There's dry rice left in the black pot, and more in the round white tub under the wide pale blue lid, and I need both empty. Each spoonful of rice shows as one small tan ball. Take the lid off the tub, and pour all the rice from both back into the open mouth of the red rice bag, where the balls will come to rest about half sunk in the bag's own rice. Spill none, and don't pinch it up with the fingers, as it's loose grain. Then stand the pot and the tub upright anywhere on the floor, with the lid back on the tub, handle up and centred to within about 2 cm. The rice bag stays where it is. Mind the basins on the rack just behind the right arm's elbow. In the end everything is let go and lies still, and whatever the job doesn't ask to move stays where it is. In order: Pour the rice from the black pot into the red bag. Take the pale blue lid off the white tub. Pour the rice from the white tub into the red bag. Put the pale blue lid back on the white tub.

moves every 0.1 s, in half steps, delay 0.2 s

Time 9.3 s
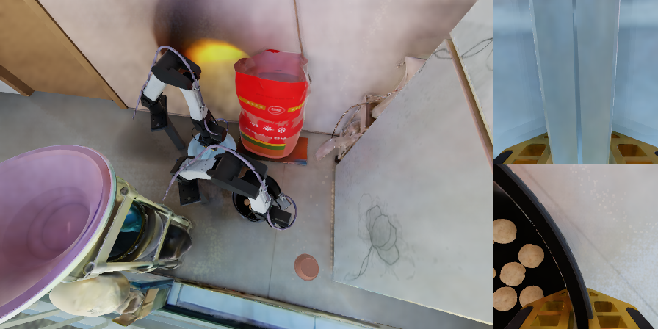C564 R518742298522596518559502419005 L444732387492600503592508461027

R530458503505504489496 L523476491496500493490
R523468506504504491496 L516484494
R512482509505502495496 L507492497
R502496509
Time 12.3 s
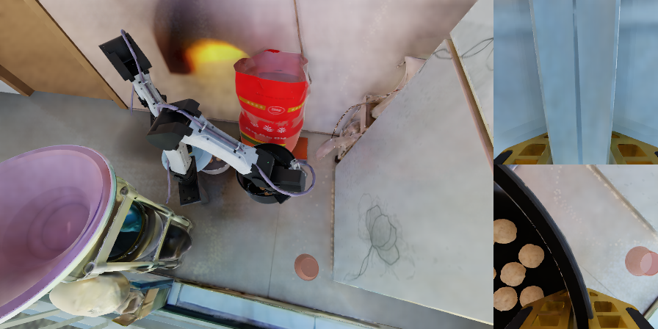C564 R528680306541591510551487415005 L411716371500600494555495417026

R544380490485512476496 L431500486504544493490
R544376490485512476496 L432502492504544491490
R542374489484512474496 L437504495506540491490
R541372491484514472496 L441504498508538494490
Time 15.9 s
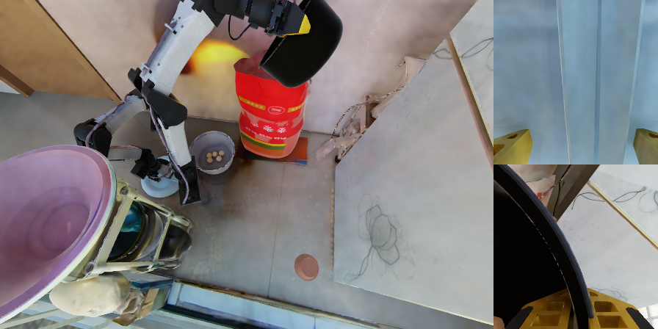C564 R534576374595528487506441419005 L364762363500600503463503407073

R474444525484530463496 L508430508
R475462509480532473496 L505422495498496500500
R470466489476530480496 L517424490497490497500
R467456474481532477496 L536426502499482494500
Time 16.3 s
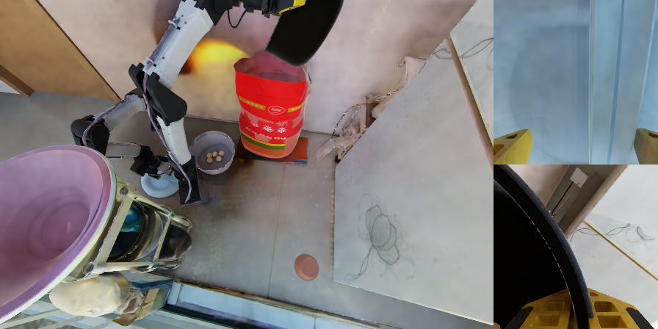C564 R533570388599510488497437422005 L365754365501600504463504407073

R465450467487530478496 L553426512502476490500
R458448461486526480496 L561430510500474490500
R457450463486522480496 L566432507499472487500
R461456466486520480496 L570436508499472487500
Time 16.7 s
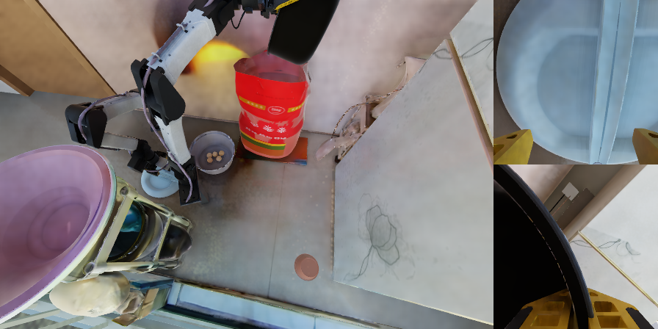C564 R531569393599497484486430430005 L370743367502600507471507404073

R464462471484518482496 L573438511499472487500
R465466475483514484496 L575440512499474487500
R466468480482512481496 L577444514501474488500
R465466481481508477496 L578446517499476487500
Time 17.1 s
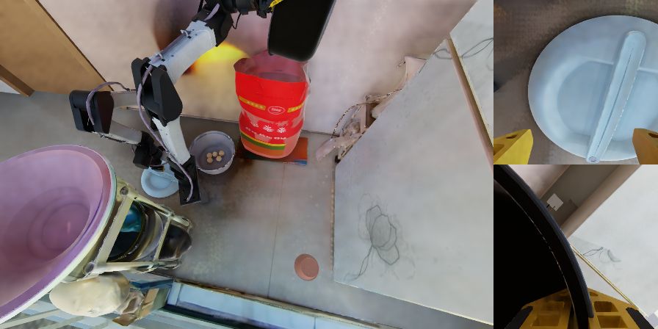C564 R528567394597484481475427436005 L381734369504600509488509401073

R464464487478504470496 L580450519499476487500
R464466498473500467496 L581452523499478487500
R459460507468496460496 L582456526499478487500
R456452512468492453496 L584460528499478487500
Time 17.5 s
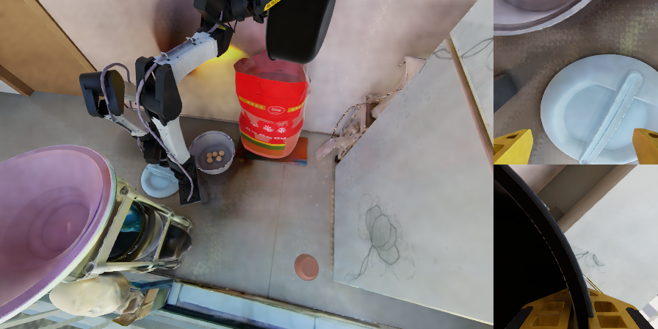C564 R524567393594471480465426443005 L393726371506599509505509401073

R455444516471492450496 L585466532501478488500
R455438518473490448496 L584470534501478488500
R457438515480492454496 L584476536502480490500
R464448514483492459496 L587478533504480491500
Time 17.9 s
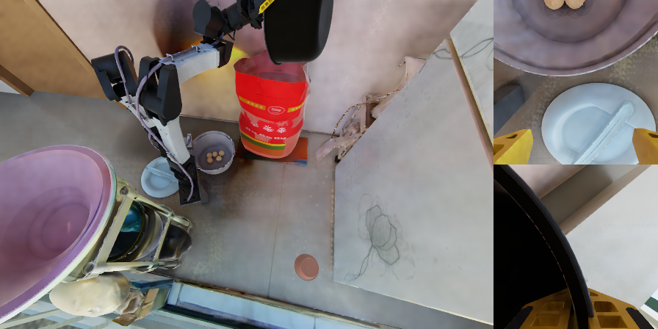C564 R519564395587453488453426452005 L406721375507599510522508403073

R474458506489496469496 L590484528506478491500
R481466502493498476496 L597486515503478488500
R486474497498500483496 L602492510505478487500
R489478493501502488496 L597498517511476488500
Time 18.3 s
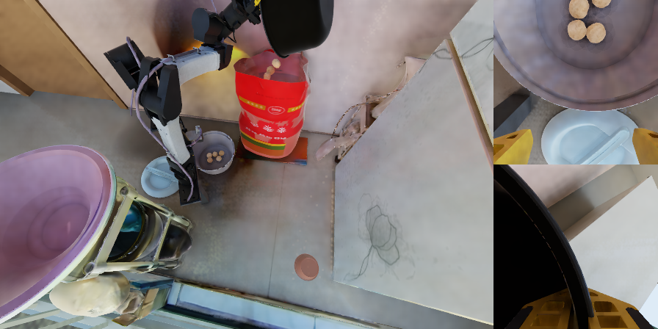C564 R516560399581441497446429455005 L419720380507599512537509408073

R492482490502502490496 L593504516517474490500
R493482486504504491496 L591504515519472490500
R493482486504504491496 L593506508521468489500
R495482486504504491496 L594506504522464487500
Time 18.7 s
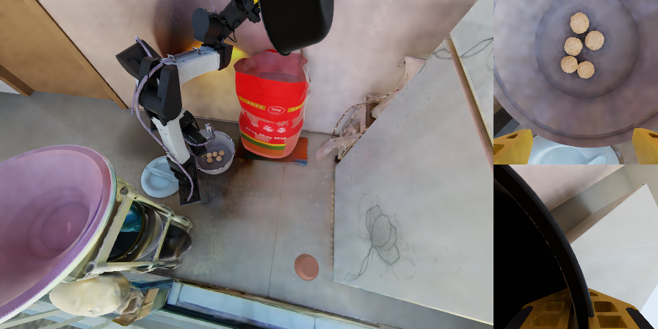C564 R515559399580440498445429456005 L434720380508598518549512413073

R496486491502502492496 L595506500524462485500
R497490497 L595506500526458484500
R499492498 L596506496529458480500
R500494498 L592506495530458478500
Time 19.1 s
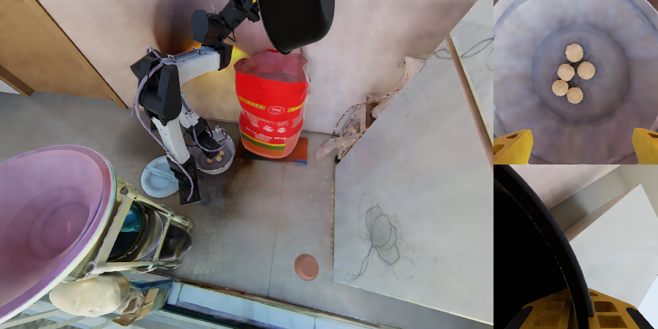C564 R514558398578437497443431455005 L448723378506595530561520424073

R502494499 L567502502521468480500
R503496497 L559502504519470480500
R503496497 L552500506520472484500
L555504503520474486500
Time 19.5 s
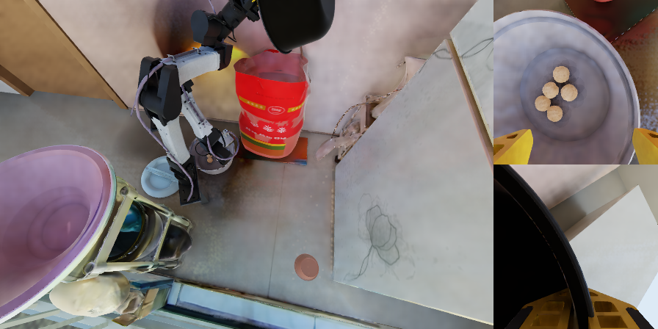C564 R514557398577437497442431456005 L459724375506591541573524436073

L548502505516478485500
L542500506513480487500
R501502502 L535500510515482489500
R501504502 L532500512513484489500
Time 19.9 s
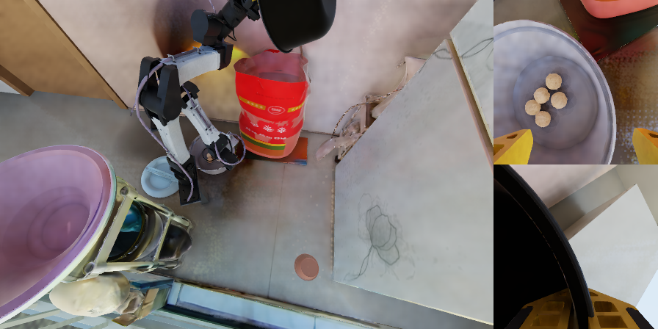C564 R514557397577436497442432455005 L466726373504588548580526445073

L530500511513486489500
L528500513513488491500
L526500512511488490500
L522500513510490492500
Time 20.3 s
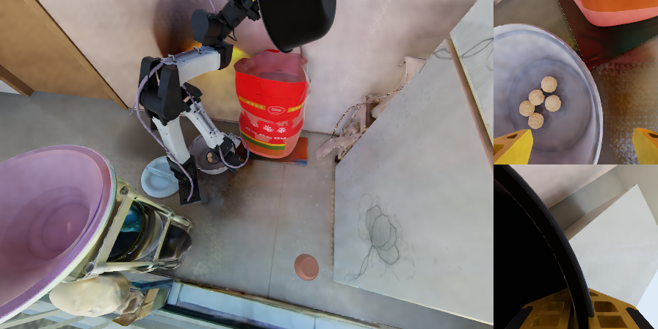C564 R514557398577436497442432455005 L469726372504586551583526450073

L519498515510490492500
L517498516508492494500
L514498518508494494500
L512498517507494496500
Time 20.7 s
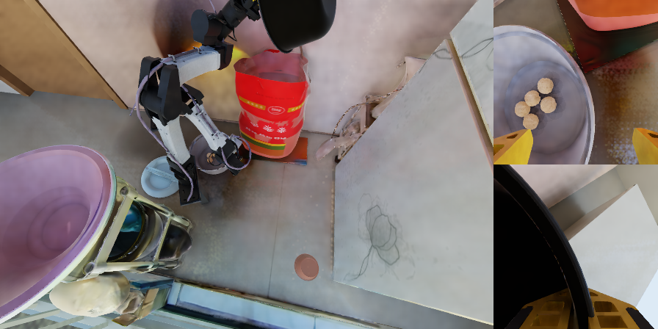C564 R514557398577436497442432455005 L471726371503585553584526453073

L510498517507496496500
L510498517507496496500
L510498517507496496500
L509500514505496495500
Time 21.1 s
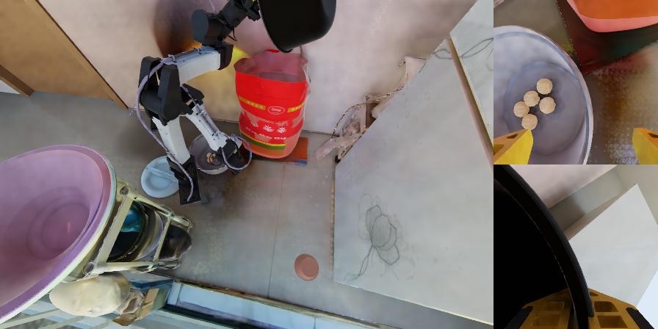C564 R514557398577436497442432455005 L471726372504584553585526454073

L506500508
L501500504
L500500500
hold
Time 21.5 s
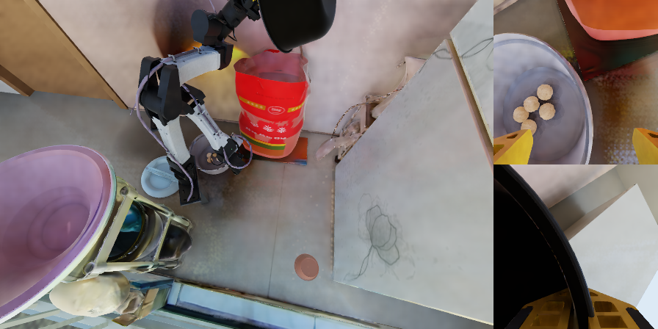C564 R514557398577436497442432455005 L472726374504583556586525456073

hold
R506502493501502504496 L498512500
R511502486504504509496 L496524499
R525506465508506520496 L492548500
R538506443513510532496 L490564498
R541500415522514538496 L488572497
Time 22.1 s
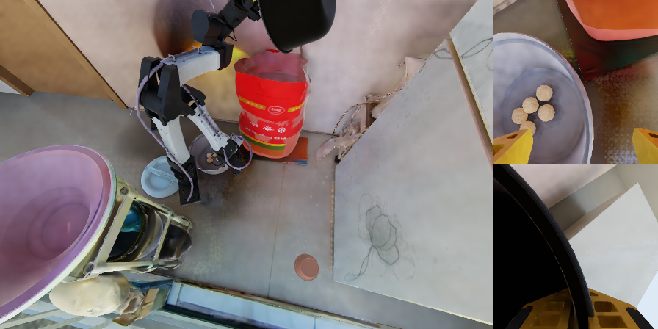C564 R516559398579439497444430456005 L472730374504583556586525456073

R531482386532516536496 L489574495
R520466373538516532496 L492568492
R514460372541516526496 L494562490
R509460383542514522496 L496542491
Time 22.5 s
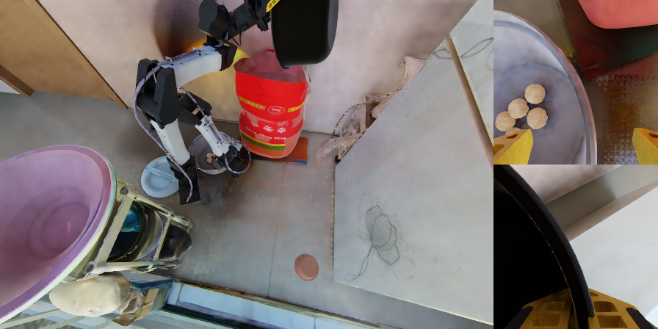C564 R527566391592461492461416462005 L470743376503582557586526457073

R507466393540514520496 L499522487
R504472398541512518496 L501508486
R501472400539512516496 L504502484
R498472397540514514496 L501502486496502499460
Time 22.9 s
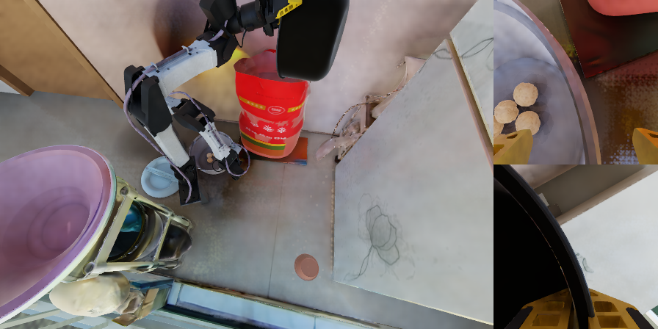C564 R533568379597480485475412458005 L469748376503582557586527457073

R494466396540514512496 L499502487498502500460
R492466393540514512496 L499502487498502500460
R490468395541514510496 L498502489498502500466
R490474393539514509496 L497502493498502501477
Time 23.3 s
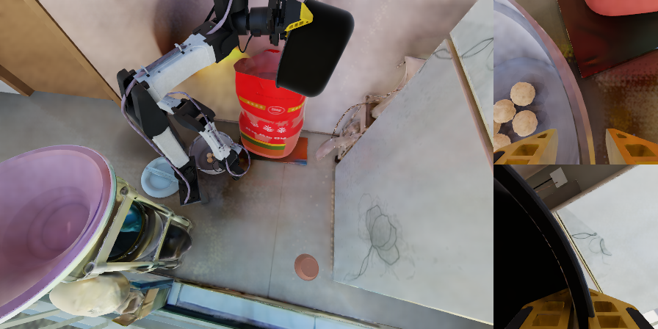C564 R538573369598499480490412454005 L470748376504582556587526457023

R491478391537514511496 L497502497500500502494
R490486393534514512496 L497502497500502502494
R490488397532514512496 L497500497500502502494
R490498403528514511496 L497490497
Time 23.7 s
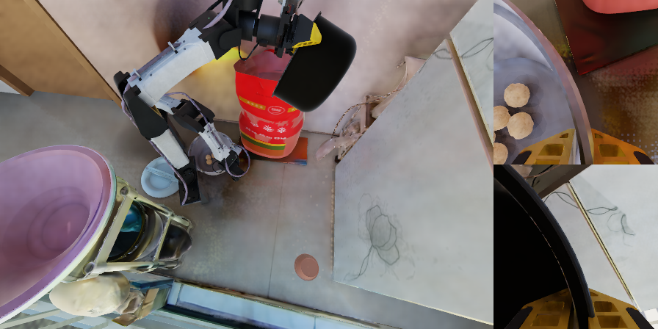C564 R541578355596519479505416445005 L470748375504583556587525457007

R491506409524512512496 L496480499
R489496436518512504496 L496480499
R487496443514510503496 L496462499500504502494
R486494445510510502496 L496446499
